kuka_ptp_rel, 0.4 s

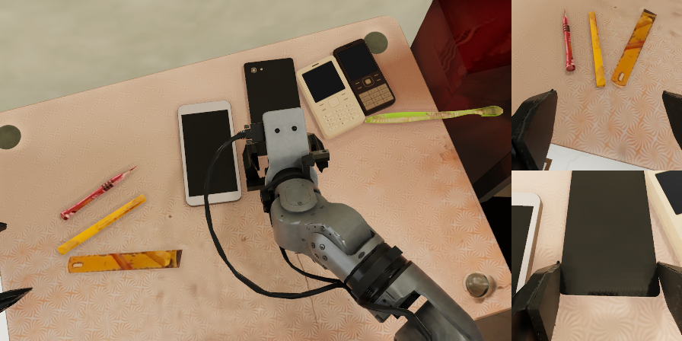R joints -33 -15 28 16 48 27 -41, 376 -105 11, 77 -8 -63, -7 -100 3, 71. L joints -45 64 -56 61 -53 -32 -82, 280 240 71, 22 -78 -59, -96 -28 2, 79. Camera 98 -10 735, 32 -7 -94, -22 -98 0

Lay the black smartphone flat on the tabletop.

R: PTP_REL {A1 7.39, A2 -11.49, A3 1.00, A4 -20.19, A5 4.03, A6 6.46, A7 3.00}
R: GRIP(29.9)
L: GRIP(79.8)
